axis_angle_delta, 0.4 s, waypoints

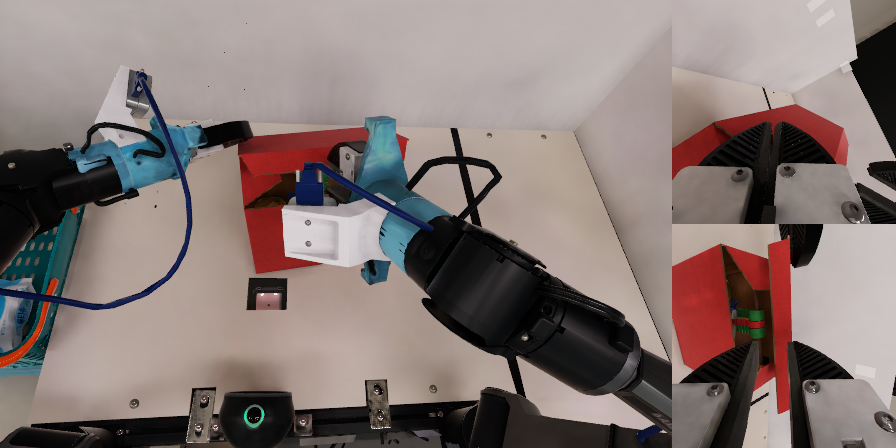R 267 -60 331, 76 27 -59, 60 6 80, 24. L 361 62 292, 55 -80 -24, -36 -49 79, 0. Camera 2 -1 711, 47 -12 -88, -5 -99 10

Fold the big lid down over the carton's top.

right position: 0.0 -0.2 0.3; rotation: 0.58 -0.82 0.03 0.5; gripper: 2.5
left position: -2.1 1.3 1.4; rotation: 0.24 0.00 -0.97 4.0
